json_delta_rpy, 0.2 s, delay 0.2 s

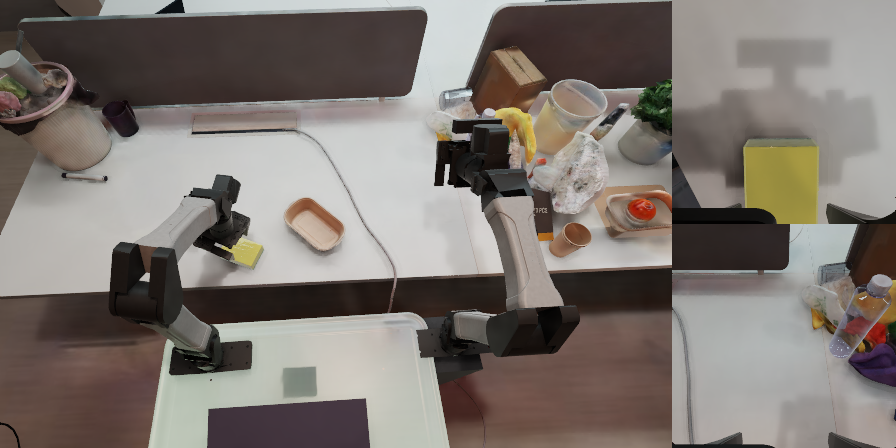R 340 -312 251, 78 -2 -63, -2 -100 0, 74. L 284 245 57, 15 21 -97, 91 -42 5, 74. Camera -162 2 957, 48 -3 -88, -7 -100 0

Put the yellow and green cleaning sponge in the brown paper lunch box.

{"left": {"position": {"x": -0.1, "y": -0.2, "z": -5.3}, "rotation": {"roll": 0.2, "pitch": 0.8, "yaw": 0.1}}}
